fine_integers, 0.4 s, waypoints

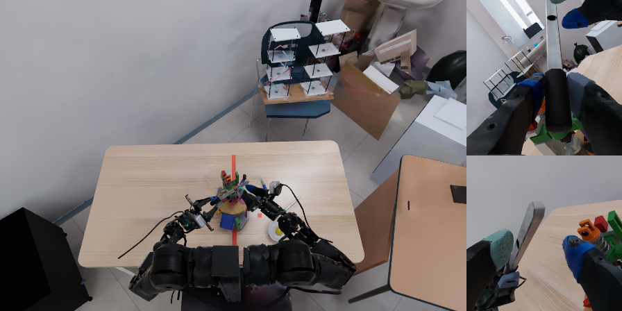R 298 -47 282, 67 74 2, 57 -50 -65, 43. L 271 52 244, 51 -83 22, -61 -53 -59, 16. Camera -131 -18 1224, 52 1 -86, -2 -100 -2
29793,-4666,28190,-16880,-1051,-12453,4347,27070,5226,24353,12087,-13341,22143,1560

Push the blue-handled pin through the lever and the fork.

34676,-4968,29071,-18703,-4006,-10903,6088,29187,7313,25305,11541,-17233,22767,0
